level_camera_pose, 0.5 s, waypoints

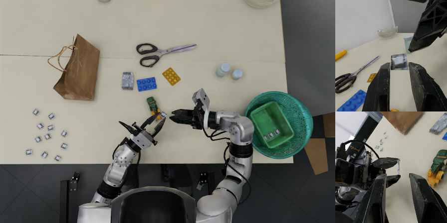R 65 713 108, -94 33 14, 34 70 63, 23. L 23 732 103, 67 -7 74, 73 22 -65, 19. Camera 855, 6 98 17, 100 -6 0
R516678277406533514534570563023 L506683276567493574573522435019

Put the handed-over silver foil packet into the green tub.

R511681278407533514534570563022 L506683276567492574573522435006
